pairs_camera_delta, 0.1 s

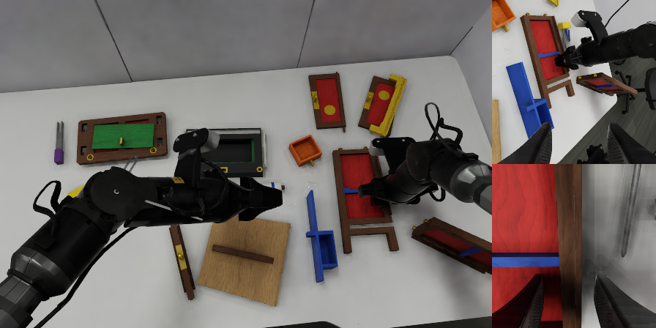R 287 71 768, -1 37 93, 100 -5 3, 36. L 24 47 528, 79 3 61, 61 -9 -79, 39. Camera 760, 1 -37 -93

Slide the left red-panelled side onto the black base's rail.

R: position x=+2 y=+5 z=+1 rotation rx=-0.7 ry=+0.1 rz=-0.2 grip=-1 | L: position x=+0 y=+0 z=+0 grip=+1
